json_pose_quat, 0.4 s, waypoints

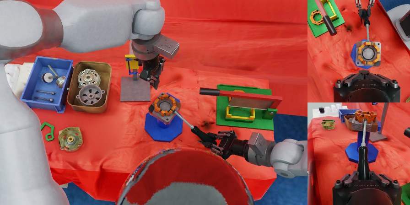R 400 -86 53, 35 76 -55, 93 -37 7, 22. L 495 77 189, -6 -13 -99, -90 44 0, 0. Camera -33 21 1107, 46 5 -89, 12 -99 0
{"right": {"position": [0.400, -0.086, 0.053], "rotation": [0.240, -0.721, -0.506, -0.408], "gripper": 0.022}, "left": {"position": [0.495, 0.077, 0.189], "rotation": [0.060, 0.527, -0.847, 0.037], "gripper": 0.000}}

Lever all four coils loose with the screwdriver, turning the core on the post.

{"right": {"position": [0.398, -0.090, 0.057], "rotation": [0.226, -0.730, -0.511, -0.395], "gripper": 0.000}, "left": {"position": [0.483, 0.077, 0.187], "rotation": [0.060, 0.527, -0.847, 0.038]}}
